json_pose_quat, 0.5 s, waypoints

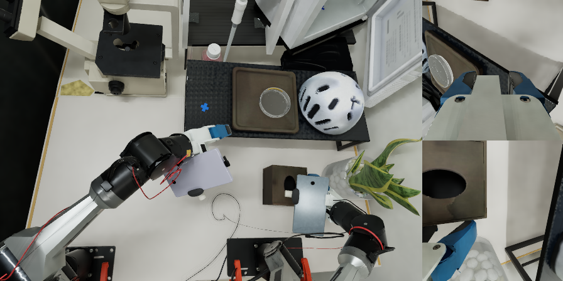R 198 -419 71, 38 -2 -92, 92 -4 38, 56. L 334 -111 196, 26 -56 -79, -19 77 -61, 41. Camera 152 -5 854, 24 -13 -96, -3 -99 13
{"right": {"position": [0.198, -0.419, 0.071], "rotation": [0.141, 0.708, 0.679, 0.135], "gripper": 0.056}, "left": {"position": [0.334, -0.111, 0.196], "rotation": [0.096, -0.132, 0.936, -0.311], "gripper": 0.041}}

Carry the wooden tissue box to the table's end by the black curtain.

{"right": {"position": [0.186, -0.349, 0.063], "rotation": [0.051, 0.751, 0.640, 0.156]}, "left": {"position": [0.309, -0.073, 0.173], "rotation": [0.026, -0.236, 0.920, -0.312], "gripper": 0.029}}
